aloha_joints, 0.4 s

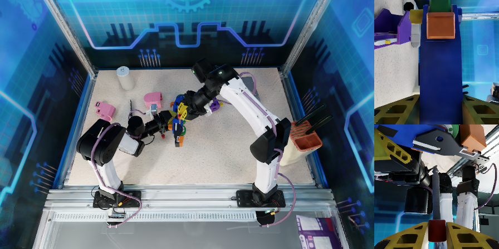R joints 36 109 117 -80 -44 109, 260 23 275, -23 69 -69, -93 -37 -6, 14. L joints -22 105 26 79 38 -90, 333 60 149, 50 -87 -1, 0 -1 100, 33. Camera -164 -8 951, 49 1 -87, 0 -100 -2
[-0.378, 1.831, 0.452, 1.380, 0.670, -1.576, 0.35, 0.621, 1.907, 2.035, -1.400, -0.766, 1.911, 0.16]

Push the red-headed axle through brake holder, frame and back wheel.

[-0.378, 1.831, 0.452, 1.380, 0.670, -1.576, 0.20, 0.611, 1.922, 1.922, -1.330, -0.812, 1.921, 0.00]
